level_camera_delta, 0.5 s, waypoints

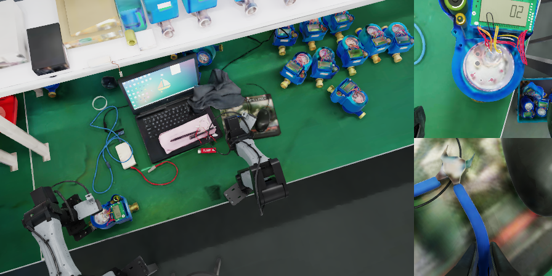R 166 1252 480, 29 79 54, 89 -1 -46, 11. L -430 1107 94, 23 97 11, 52 -3 -86, 97. Camera 1274, 0 94 34, 100 0 0

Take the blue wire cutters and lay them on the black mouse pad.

R500505501500500500521 L500500500500500500501
